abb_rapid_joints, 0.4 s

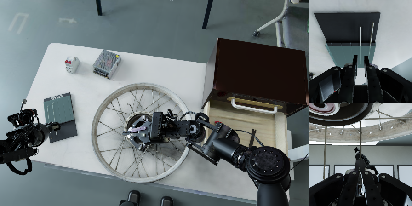R joints 71 1 -18 55 -105 -13 30, 325 131 162, -6 87 -50, -100 -7 0, 3. L joints -59 62 29 -94 47 16 23, 320 468 76, 46 23 -86, -45 89 -1, 16. Camera 155 -5 950, 36 7 -93, 18 -98 0
T_ROB_R: MoveAbsJ [70.7,0.9,-18.4,54.5,-104.5,-12.6,29.8], vmax, fine, tool0;
T_ROB_R: g_MoveTo 2.6;
T_ROB_L: MoveAbsJ [-58.8,62.0,28.6,-93.9,47.1,15.9,22.8], vmax, fine, tool0;
T_ROB_L: g_MoveTo 15.9;

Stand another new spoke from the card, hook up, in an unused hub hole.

T_ROB_R: MoveAbsJ [70.4,1.4,-18.5,53.6,-104.5,-12.8,30.2], vmax, fine, tool0;
T_ROB_R: g_MoveTo 0.0;
